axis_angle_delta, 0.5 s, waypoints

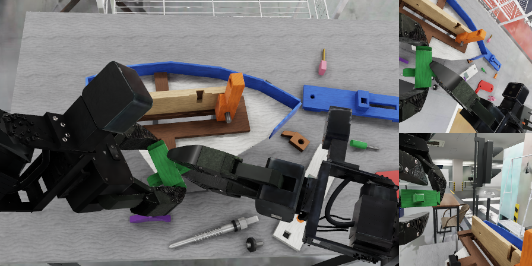R 345 -24 334, 38 90 -22, -1 -23 -97, 47. L 340 -14 325, 23 -62 -75, -91 -41 6, 68. Camera 153 3 867, 40 -10 -91, -6 -99 8

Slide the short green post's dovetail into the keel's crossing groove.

right position: 0.6 1.3 -0.2; rotation: 0.74 0.39 0.54 0.2; gripper: 4.8
left position: 0.0 0.0 0.0; rotation: 0.58 -0.79 -0.21 0.1; gripper: 2.6
